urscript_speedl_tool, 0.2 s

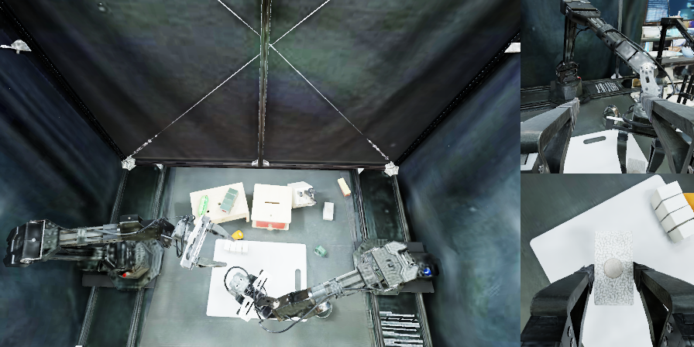R -46 1013 81, -53 77 35, 53 -2 85, 35. L -77 805 155, 95 -5 -30, -30 -6 -95, 61. Camera 1128, 2 89 45, 100 -2 0

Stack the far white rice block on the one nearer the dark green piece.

speedl(in_tool([-0.014, 0.068, -0.046, 0.13, -0.02, -0.14]), a=5) # right
rq_move(156) # right
speedl(in_tool([0.000, 0.000, 0.000, 0.00, 0.00, 0.00]), a=5) # left
rq_move(0) # left
